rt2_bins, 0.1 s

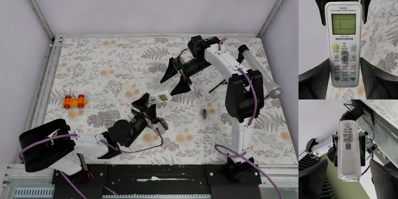R 296 -43 206, -31 85 -42, -35 -51 -79, 69. L 242 20 189, 77 -63 6, -34 -49 -80, 46. Camera -184 21 976, 48 1 -88, 0 -100 -1

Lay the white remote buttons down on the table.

0 128 128 128 128 128 128 49 128 128 130 127 127 128 160
